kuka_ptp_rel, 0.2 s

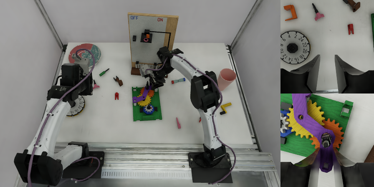R joints 24 133 113 -66 -42 -84, 385 -32 73, -24 64 -73, 94 34 -1, 26. L joints -6 62 59 -42 -1 0, 287 283 202, 70 -6 -71, -9 -100 0, 30. Camera -169 18 962, 49 2 -87, 1 -100 -1

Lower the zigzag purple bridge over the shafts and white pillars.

R: PTP_REL {A1 -0.01, A2 0.28, A3 -0.81, A4 1.05, A5 -0.01, A6 -0.01}
R: GRIP(0.0)
L: GRIP(31.1)
